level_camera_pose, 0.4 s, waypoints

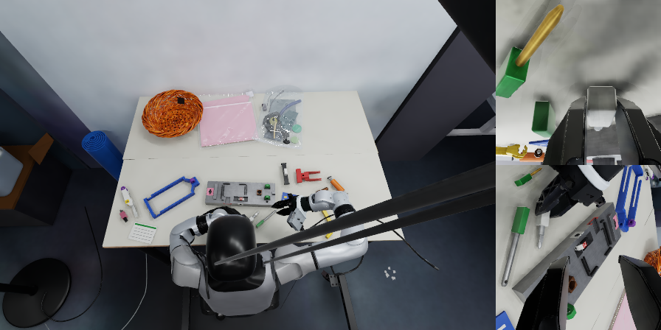R 89 881 313, -81 58 4, -54 -77 34, 32. L -12 1034 318, 36 86 37, -71 0 70, 16. Camera 1046, -1 87 49, 100 2 0
R522720328419558504446423534032 L497758329536586537429500570016

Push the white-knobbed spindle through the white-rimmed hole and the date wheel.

R522720328419558504446423534031 L491741325516586549405501530000
